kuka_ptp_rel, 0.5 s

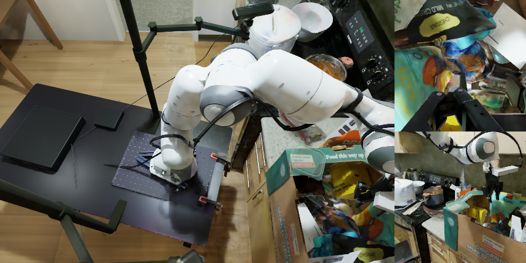R joints 18 14 -24 -99 -8 117 -79, 641 -95 777, 6 -23 -97, -97 22 -12, 52. Camera 161 -354 1513, -12 47 -88, 97 24 0

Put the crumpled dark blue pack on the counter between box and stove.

PTP_REL {A1 -2.75, A2 11.59, A3 0.65, A4 9.70, A5 2.56, A6 -1.24, A7 -0.76}
GRIP(52.2)
